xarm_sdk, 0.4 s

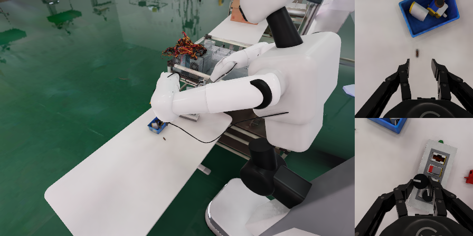R 495 -45 114, 36 29 -88, 64 -77 1, 28. L 477 222 142, 24 -7 -97, -16 -99 3, 43. Camera -136 689 997, 50 -49 -71, -69 -72 0
right.set_servo_cartesian([494.5, -45.3, 114.3, 179.4, -27.8, 40.2])
right.set_gripper_position(250)
left.set_servo_cartesian([476.8, 222.2, 141.8, 178.0, -14.6, -8.5])
left.set_gripper_position(376)

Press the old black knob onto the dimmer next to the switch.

right.set_servo_cartesian([507.4, -66.5, 110.8, 179.3, -27.5, 36.6])
right.set_gripper_position(111)
left.set_gripper_position(382)
